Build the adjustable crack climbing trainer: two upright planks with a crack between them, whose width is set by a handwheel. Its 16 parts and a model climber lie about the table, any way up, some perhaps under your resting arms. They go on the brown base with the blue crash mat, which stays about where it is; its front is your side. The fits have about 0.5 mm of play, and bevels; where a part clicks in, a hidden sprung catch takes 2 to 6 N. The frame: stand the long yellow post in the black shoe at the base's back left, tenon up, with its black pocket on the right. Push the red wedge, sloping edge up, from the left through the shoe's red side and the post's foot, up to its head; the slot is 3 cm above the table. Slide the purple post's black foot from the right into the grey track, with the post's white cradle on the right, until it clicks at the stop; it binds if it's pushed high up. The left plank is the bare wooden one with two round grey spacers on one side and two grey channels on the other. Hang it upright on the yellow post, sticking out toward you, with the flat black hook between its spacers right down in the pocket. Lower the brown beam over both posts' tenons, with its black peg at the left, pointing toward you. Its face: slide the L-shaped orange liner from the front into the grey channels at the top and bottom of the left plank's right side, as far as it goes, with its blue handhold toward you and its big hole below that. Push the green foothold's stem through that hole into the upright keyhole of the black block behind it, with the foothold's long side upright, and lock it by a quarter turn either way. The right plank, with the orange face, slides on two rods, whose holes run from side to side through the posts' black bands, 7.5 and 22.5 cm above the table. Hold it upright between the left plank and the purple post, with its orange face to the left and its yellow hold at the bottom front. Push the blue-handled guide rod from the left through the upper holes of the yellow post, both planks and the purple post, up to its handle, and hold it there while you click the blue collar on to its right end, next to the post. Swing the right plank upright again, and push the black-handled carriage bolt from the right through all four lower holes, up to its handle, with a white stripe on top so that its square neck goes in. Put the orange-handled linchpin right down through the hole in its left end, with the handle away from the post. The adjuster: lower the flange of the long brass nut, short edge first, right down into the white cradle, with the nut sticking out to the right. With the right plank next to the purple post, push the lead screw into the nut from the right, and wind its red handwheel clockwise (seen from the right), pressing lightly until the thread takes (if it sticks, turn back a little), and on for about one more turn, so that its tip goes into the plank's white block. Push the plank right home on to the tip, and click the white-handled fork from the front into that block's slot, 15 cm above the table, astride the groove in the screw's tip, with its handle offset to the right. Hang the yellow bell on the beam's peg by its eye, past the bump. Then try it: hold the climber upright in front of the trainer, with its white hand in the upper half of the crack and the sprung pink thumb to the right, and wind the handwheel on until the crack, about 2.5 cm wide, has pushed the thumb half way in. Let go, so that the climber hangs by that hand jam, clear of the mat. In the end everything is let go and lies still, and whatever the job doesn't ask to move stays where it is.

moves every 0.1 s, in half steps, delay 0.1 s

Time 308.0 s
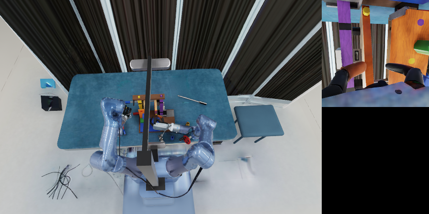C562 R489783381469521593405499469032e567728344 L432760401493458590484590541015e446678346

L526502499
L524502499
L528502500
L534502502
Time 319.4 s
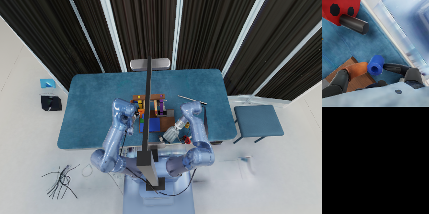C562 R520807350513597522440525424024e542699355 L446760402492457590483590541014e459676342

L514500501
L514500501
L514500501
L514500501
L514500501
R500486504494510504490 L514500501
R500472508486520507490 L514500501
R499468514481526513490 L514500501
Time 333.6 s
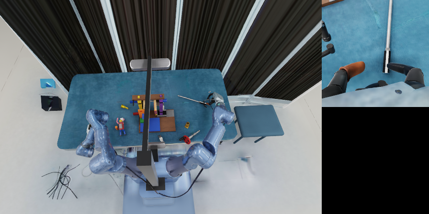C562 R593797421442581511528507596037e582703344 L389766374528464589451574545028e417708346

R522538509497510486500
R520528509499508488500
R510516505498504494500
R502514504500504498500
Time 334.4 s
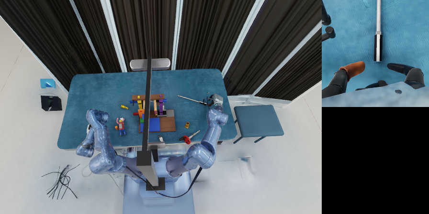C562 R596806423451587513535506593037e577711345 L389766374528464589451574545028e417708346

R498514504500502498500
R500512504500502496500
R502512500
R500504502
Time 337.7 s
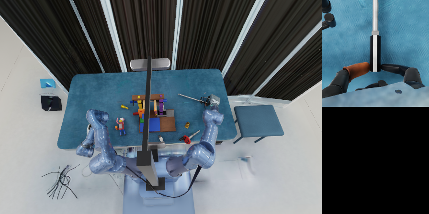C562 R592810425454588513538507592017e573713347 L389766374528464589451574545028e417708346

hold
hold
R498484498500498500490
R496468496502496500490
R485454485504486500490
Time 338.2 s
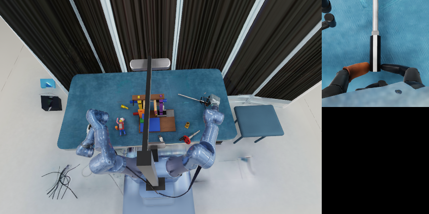C562 R592807424453588512537507593017e575710347 L389766374528464589451574545028e417708346

R474448469506476500490
R460464456506470498490
R455476451508470498490
R466492462504478500490
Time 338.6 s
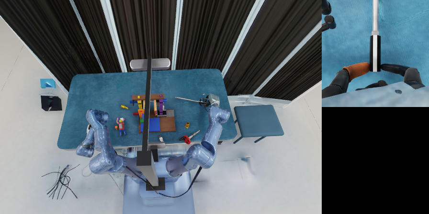C562 R584800416452587507518502598017e578702346 L389766374528464589451574545028e417708346

R466496466504480500490
R458498464504480498490
R454504461502480500490
R477500481502490500490
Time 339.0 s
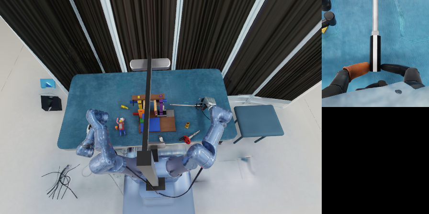C562 R576799409451587502504500600017e580701345 L389766374528464589451574545028e417708346

R481502487502494500490
R477502487502494500490
R473504486500492500490
R475504489500494500490
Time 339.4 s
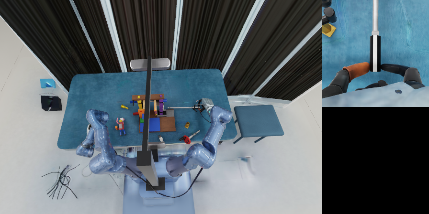C562 R572799407451587501500499600017e580702345 L389766374528464589451574545029e417708346

R482502493
R484502495
R486502497500498500490
R482502499
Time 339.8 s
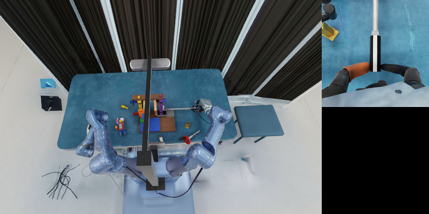C562 R569799406451587501498498600017e580702345 L389766374528464589451574545029e417708346

R482504497
R482504497500498502490
R488502497
R494502498
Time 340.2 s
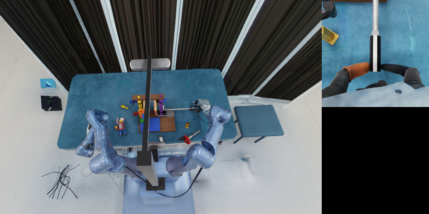C562 R566800406451587500497498600017e579702346 L389766374528464589451574545029e417708346

R496502498
hold
R498502498
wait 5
L528504500499502490507
L558506501497502480507
L554504501499502482505
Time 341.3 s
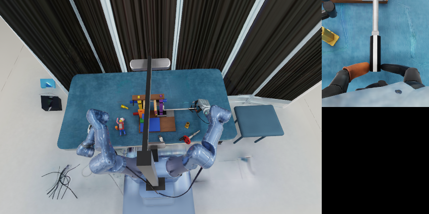C562 R566800405451587500497498600017e579702346 L394767374526463589456578545031e418707346

L554504497499504478500
L562506493498506468500
L546504497497504476500
L542504496499504476500
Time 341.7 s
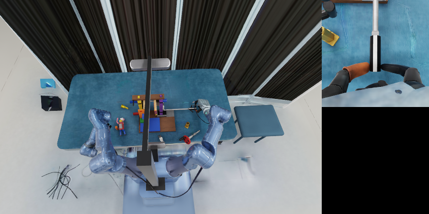C562 R566800405451587500497498600017e579702346 L405767373522460589472585545031e420708346

L554506493500506468500
L565508490498508462500
L561506489496506462500
L561506489496506462500
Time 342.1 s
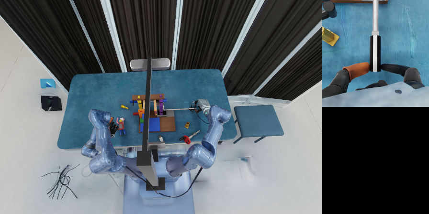C562 R566800405451587500497498600017e579702346 L417769372516457589495589544031e420710346

L561506487496506462500
L561508487496506462500
L561508489494508464500
L563506489494508464500e486506495
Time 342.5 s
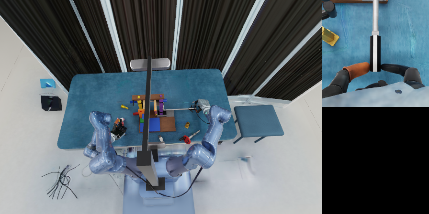C562 R566800405451587500497498600017e579702346 L429770369508457590522589541031e419712345

L563506489494506462500e484506493
L561506491492504462500
L563506491492506464500
L567508490492508464500
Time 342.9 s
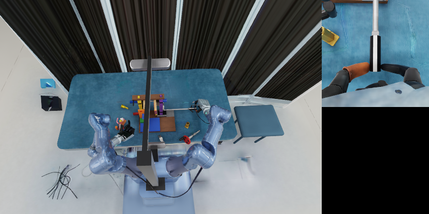C562 R566800405451587500497498600017e579702346 L442771367500460592547581535031e419715344

L567508492492506464500
L566508494490506463500e502516494
L568506496490506463500e502516494
L566506500490506463500
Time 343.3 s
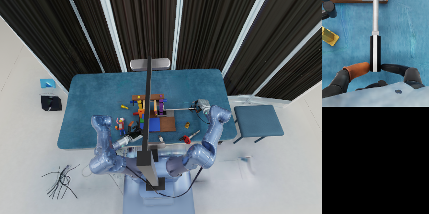C562 R566800405451587500497498600017e579702346 L456772366494467594568568528031e421719343

L568506500490506463500
L570506504490506463500
L570504506490506463500
L567502512492508466500
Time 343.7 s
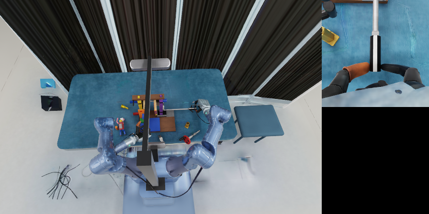C562 R566800405451587500497498600017e579702346 L470774367489477597585549521031e424723342

L565502516492508466500
L561502521492508464500
L557502523492508464500
L533500514497504480500
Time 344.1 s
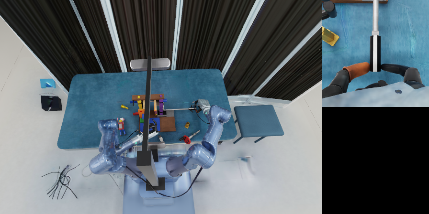C562 R566800405451587500497498600017e579702346 L482774372490487599596526513031e427727341

L527500516497504484500
L527502522495504478500e491516489
L527498523497504480500e491520487
L515500513499502490500
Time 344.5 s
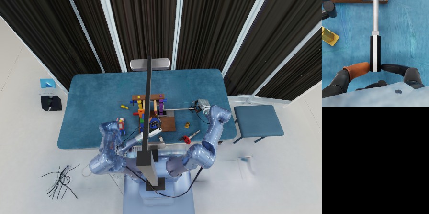C562 R566800405451587500497498600017e579702346 L487774375491492599599513510031e428730339

L509500513498502492500
L507502514497502490500
L505500516501502490500
L505500514501502490500
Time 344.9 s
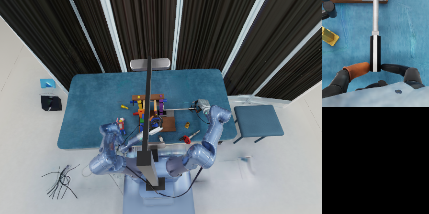C562 R566800405451587500497498600017e579702346 L489774378492493599599506508031e428732338

L505498514498502492500e488510491
L505498514498502492500e486508491
L501500516498500492500
L499500510
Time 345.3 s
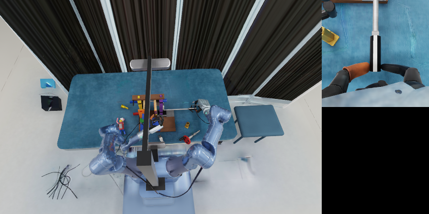C562 R566800405451587500497498600017e579702346 L490773381493495600600500507031e427734336

hold
hold
hold
L499500514
L497500526502502500500
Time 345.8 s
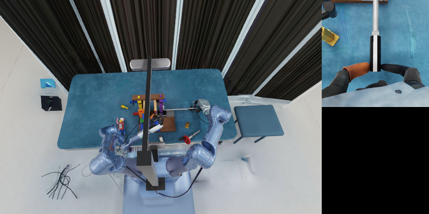C562 R566800405451587500497498600017e579702346 L490774382493496600600499507031e427734336

L496500528
L497498520
L499500514
L499498516
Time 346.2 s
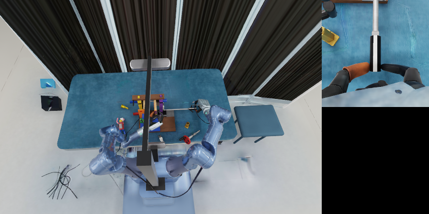C562 R566800405451587500497498600017e579702346 L490774386494495600600499506031e427734336

L499498516
L497498516e488498499
L497498516e486498499
L495500514
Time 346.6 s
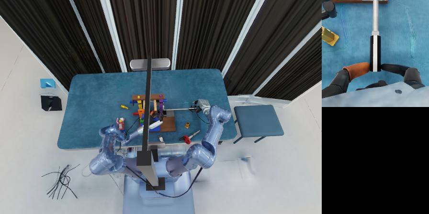C562 R566800405451587500497498600018e579702346 L490773389494495600600499506031e426734336

L498500508500500502466
L498500502500500502466
L500498500500500500490
L500500500500500500489
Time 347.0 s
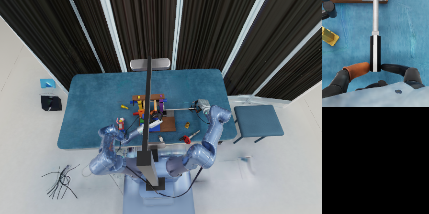C562 R566800405451587500497498600018e579702346 L489773390493495600600499507016e425733336

L500500500500500500489
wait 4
L500496498494500500490
L498494496488500499490
L496492496484500499490
L494492496484500501490
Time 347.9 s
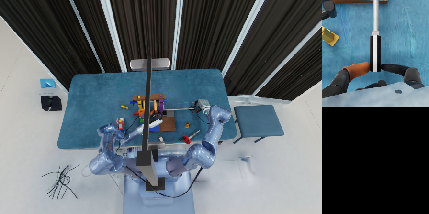C562 R566800405451587500497498600018e579702346 L489772389494502600600499506016e424730338

L492492496486500501490
L492492498486500499490
L494492498484498499490
L496492498484498499490
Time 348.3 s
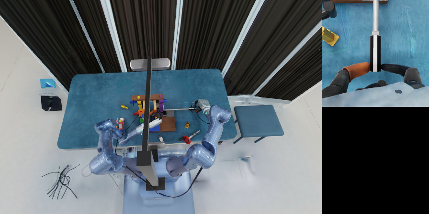C562 R566800405451587500497498600018e579702346 L488771388494513599600499506016e422724341

L498492498484500499490
L498490498484500499490
L498490498486500501490
L498490498486500501490
